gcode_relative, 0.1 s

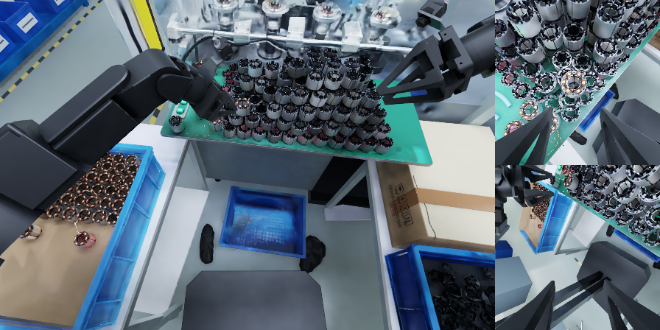R 503 -207 460, 2 73 -68, 33 -65 -68, 51. L 596 76 352, 38 -56 -74, -83 -56 0, 52. Base. Camera 218 27 717, 50 0 -87, 0 -100 0

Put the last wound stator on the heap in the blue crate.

T1 G91 G1 X0.0 Y0.0 Z0.0 A0.0 B0.0 C0.0 S52.7
T2 G91 G1 X4.1 Y-1.9 Z-2.5 A0.2 B-0.7 C0.1 S53.2
